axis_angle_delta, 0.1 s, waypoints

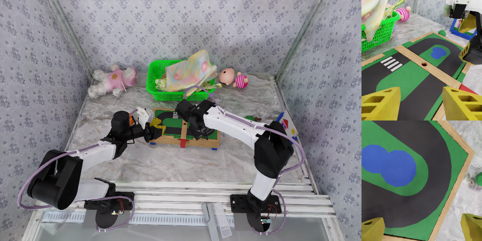R 290 -108 128, 43 -28 -86, 41 -79 46, 69. L 290 95 149, 47 -84 -26, -83 -53 20, 40. Camera -171 -8 869, 56 2 -83, 3 -100 -1

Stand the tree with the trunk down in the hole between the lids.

right position: 2.3 -6.8 1.2; rotation: -0.41 0.50 0.76 30.8; gripper: 7.0
left position: -0.2 -0.1 -0.2; rotation: 0.12 -0.82 -0.55 2.4; gripper: 4.0
